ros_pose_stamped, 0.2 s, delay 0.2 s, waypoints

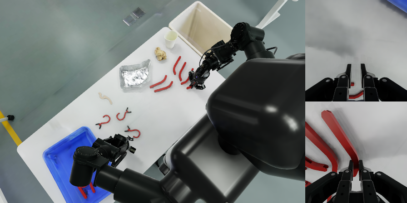R 243 -275 30, 3 21 -98, -99 15 0, 13. L 240 250 51, 0 0 -100, 94 35 0, 19. Camera 112 169 1121, 19 -18 -96, -67 -74 0
right_pose: {position: {x: 0.2428, y: -0.2755, z: 0.0296}, orientation: {x: -0.646, y: 0.755, z: 0.070, w: 0.082}}
right_gripper: {position: 0.0132}
left_pose: {position: {x: 0.2399, y: 0.2500, z: 0.0507}, orientation: {x: 0.571, y: 0.821, z: 0.001, w: 0.000}}
left_gripper: {position: 0.0187}

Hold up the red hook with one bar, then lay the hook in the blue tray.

right_pose: {position: {x: 0.2520, y: -0.2638, z: 0.0791}, orientation: {x: -0.691, y: 0.716, z: 0.056, w: 0.079}}
right_gripper: {position: 0.0000}
left_pose: {position: {x: 0.2435, y: 0.1997, z: 0.0519}, orientation: {x: 0.573, y: 0.820, z: 0.002, w: 0.001}}
left_gripper: {position: 0.0201}
